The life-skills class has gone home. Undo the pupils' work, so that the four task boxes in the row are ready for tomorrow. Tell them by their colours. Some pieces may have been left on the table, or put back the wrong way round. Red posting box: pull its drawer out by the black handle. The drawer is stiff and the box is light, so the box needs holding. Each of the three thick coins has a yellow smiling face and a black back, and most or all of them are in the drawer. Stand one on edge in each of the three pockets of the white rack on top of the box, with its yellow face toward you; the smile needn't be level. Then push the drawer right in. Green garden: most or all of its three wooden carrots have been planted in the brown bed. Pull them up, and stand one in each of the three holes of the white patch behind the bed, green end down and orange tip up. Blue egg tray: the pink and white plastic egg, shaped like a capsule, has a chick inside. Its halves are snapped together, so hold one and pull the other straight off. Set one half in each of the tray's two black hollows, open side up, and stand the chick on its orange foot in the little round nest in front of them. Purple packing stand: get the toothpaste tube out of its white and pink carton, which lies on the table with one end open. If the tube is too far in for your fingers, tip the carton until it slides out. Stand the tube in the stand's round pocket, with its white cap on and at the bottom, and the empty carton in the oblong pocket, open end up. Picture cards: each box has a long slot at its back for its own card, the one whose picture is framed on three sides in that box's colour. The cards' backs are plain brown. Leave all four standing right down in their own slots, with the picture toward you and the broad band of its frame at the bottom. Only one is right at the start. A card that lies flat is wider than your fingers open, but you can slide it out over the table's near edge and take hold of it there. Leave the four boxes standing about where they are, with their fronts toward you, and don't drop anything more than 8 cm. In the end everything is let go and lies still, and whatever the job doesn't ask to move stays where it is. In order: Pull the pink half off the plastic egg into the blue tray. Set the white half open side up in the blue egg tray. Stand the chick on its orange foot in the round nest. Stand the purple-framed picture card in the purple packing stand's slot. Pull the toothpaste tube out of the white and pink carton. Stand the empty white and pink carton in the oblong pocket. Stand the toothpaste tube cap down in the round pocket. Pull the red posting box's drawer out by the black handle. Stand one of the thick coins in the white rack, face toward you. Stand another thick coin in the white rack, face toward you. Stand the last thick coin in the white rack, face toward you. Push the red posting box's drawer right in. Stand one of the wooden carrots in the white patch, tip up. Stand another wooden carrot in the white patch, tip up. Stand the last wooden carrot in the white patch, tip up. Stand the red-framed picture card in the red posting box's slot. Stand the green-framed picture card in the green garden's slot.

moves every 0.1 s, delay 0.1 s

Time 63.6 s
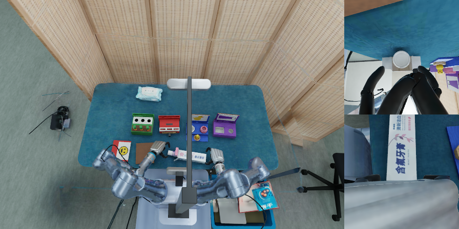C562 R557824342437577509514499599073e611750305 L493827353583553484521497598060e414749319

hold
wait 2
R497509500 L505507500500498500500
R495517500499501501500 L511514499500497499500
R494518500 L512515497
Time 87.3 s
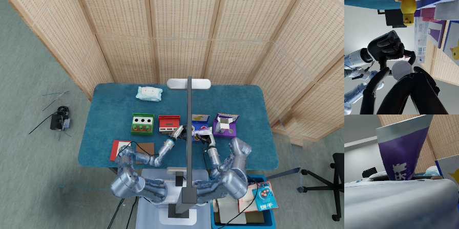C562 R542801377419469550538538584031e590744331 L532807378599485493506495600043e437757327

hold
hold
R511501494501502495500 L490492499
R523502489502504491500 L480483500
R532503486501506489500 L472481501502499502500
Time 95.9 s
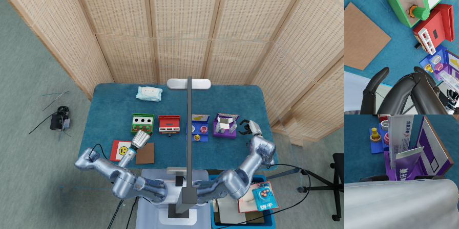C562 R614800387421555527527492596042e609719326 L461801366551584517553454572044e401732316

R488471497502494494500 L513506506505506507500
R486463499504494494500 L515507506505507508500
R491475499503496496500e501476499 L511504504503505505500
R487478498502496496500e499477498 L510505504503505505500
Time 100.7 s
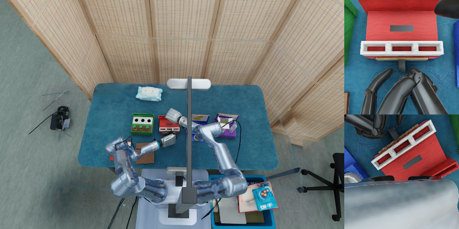C562 R500811403497600500415498552022e547715343 L495827384499587550600500503028e430744335

R488524505500497498500
R490526503499497498500
R493520503500497498500
R497516502
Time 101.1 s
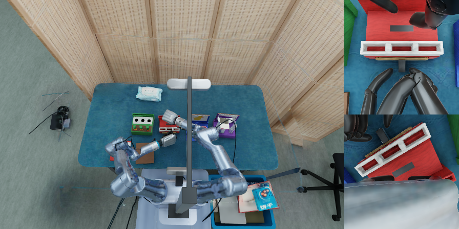C562 R495820405499600500412500548022e546724342 L495827384499587550600500503028e430744335

R500515500
R501513499
R501511499
R500508500
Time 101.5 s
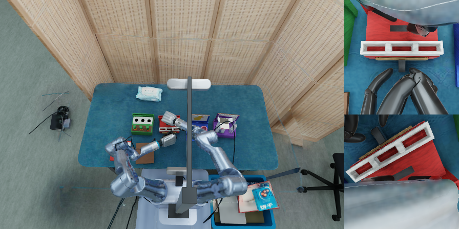C562 R494825405500600500412500548022e546731340 L495827384499587550600500503028e430744335

R501506500
R501505500e506507499
R501506500
R500506500
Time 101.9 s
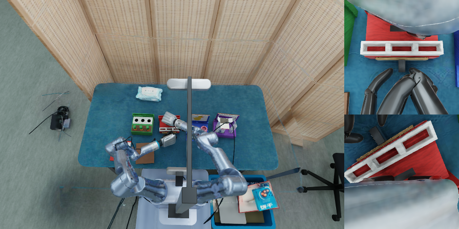C562 R495828405500600500412500547022e547734339 L495827384499587550600500503028e430744335

R499506499
R500504499
R501502499
R501502499
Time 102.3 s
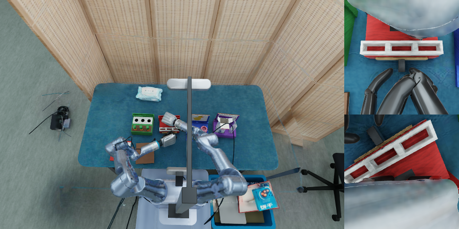C562 R494829405500600500412500548022e547736339 L495827384499587550600500503028e430744335

R501502499
R501502499
R501502499
R501502499
R501502499
R501503499 L500506502
R501503499 L500512504
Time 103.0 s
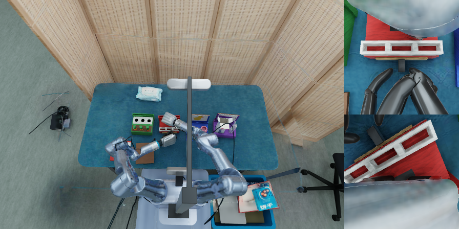C562 R494829406500600501412500547022e547736339 L495828384499587549600499503028e431746334

R501503498 L499514504
R501503498 L499512504
R501503498 L499510503
R502503498 L499509503
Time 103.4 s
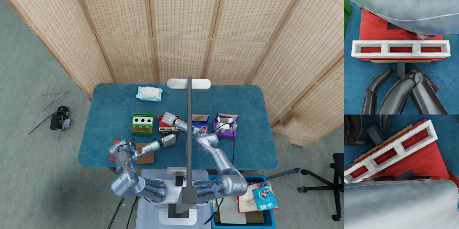C562 R494829406500600501412500547022e547736339 L495833386499587549600500503028e433749333

R502503498 L499505501
R501503498
R501503498 L499500499500501500475
R501503498 L499500499500501500475
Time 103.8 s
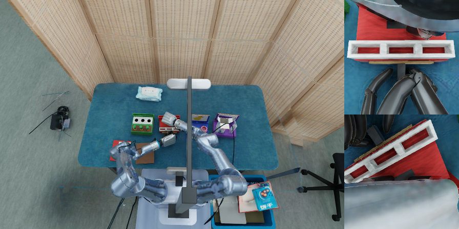C562 R494829406500600501412499547022e547736339 L495834386499587549600500503021e435751332

R501503498 L499500500501500500492
R502503498 L500500500500500500492
R502503498 L500500500500500500492
R501503498 L500500492
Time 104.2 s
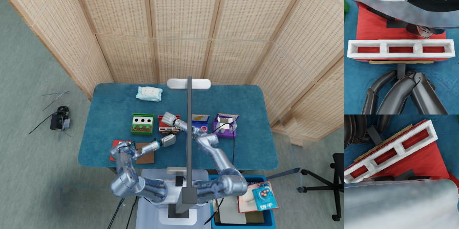C562 R494829406500600501412499547022e547736339 L495834386499587550600500503013e434751331

R501503498 L500500484
R502503498 L501500480
R502503498 L501500479
R502503498 L501500477
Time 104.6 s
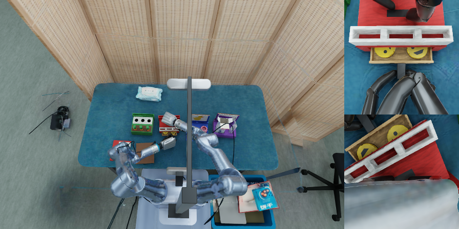C562 R494829406500600501412499547022e547736339 L495835379499587550600500502013e432751330

R502503498 L501500478
R502503498 L500500486
R502503498 L500500488
R502503498 L501500487
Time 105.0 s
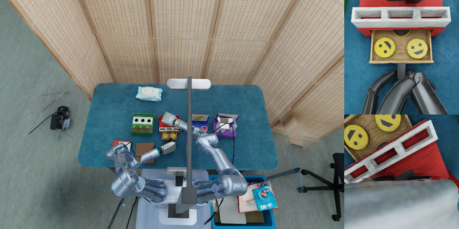C562 R494829406500600501412499547022e548736339 L495835373499587550600500502013e430752329

R502503498 L501500487
R502503498e506502501 L500500490
R502503498e506502501 L500500492
R502503498 L500500492
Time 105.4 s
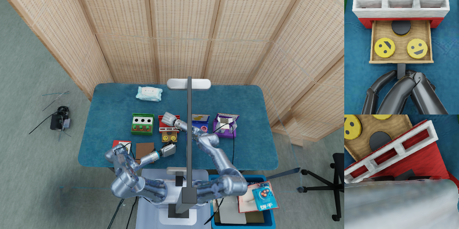C562 R494829406500600501412499547022e548736339 L495835368499587550600500502013e429752328

R502503499 L501500492
R502503499 L501500492
R502503499 L501500492
R502503498 L501500495
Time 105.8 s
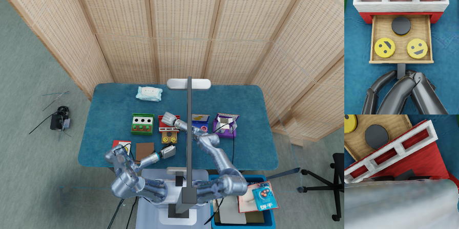C562 R494829406499600501412499547022e549737339 L495835365499587550600500503013e428753327

R502503498 L501500498
R502503499 L500500499
R502503499 L500500499
R502503498
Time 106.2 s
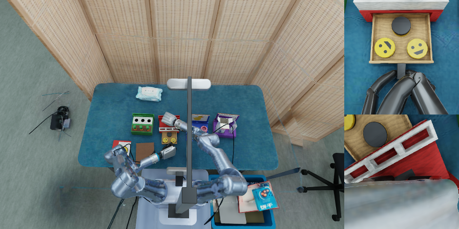C562 R494829406499600501412499547022e549737339 L495835365499587550600500503013e428753327

R502503498
R502503499
R502503499
R502503498
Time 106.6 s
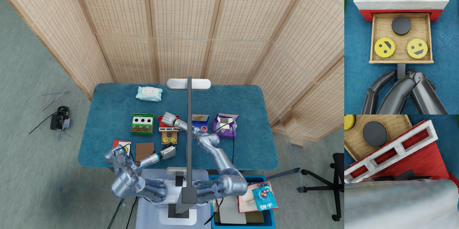C562 R494829406499600501412499547022e549737339 L495835365499587550600500503013e428753327

R502503498
R502503498
R502503498
R502503499 L501500499500500500522
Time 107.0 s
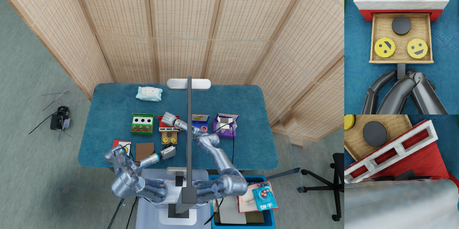C562 R494829406500600501412499547022e549737339 L495835365499587550600500503013e428753327

R502503499 L501500499500500500522
R502503498 L501500500500500500514
R502503498 L499500502
R502503498 L499500502
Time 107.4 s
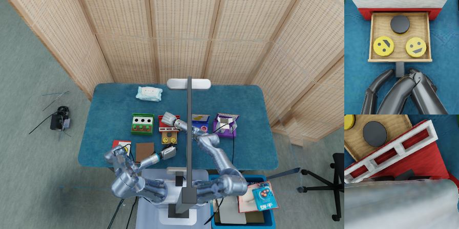C562 R494829406500600501412499547022e549736339 L496834364499587549600499502024e428753327

R502503498
R502503498
R502489498 L499489498
R502475498 L500477495
R509463494500504506500 L501470497496498499500
